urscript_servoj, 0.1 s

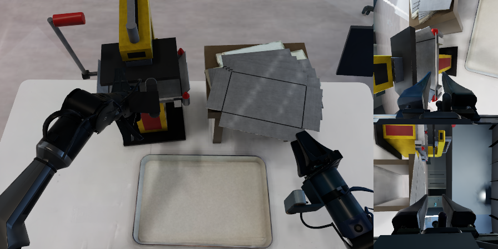R joints 10 54 -18 -26 -34 -68, 291 -203 284, 91 41 0, 0 -2 100, 30. L joints -24 89 -82 6 49 61, 395 149 262, 59 -18 -79, -81 -11 -58, 24. Camera -3 2 878, 49 4 -87, 3 -100 -3
servoj([0.1674, 0.9435, -0.3203, -0.4483, -0.6002, -1.1813]) # right
rq_move(177) # right
servoj([-0.4268, 1.5591, -1.4286, 0.0997, 0.8548, 1.0629]) # left
rq_move(192) # left

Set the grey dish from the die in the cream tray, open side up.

servoj([0.1829, 0.9535, -0.3156, -0.4409, -0.6183, -1.2244]) # right
rq_move(178) # right
servoj([-0.4321, 1.5630, -1.4309, 0.1044, 0.8494, 1.0585]) # left
rq_move(193) # left
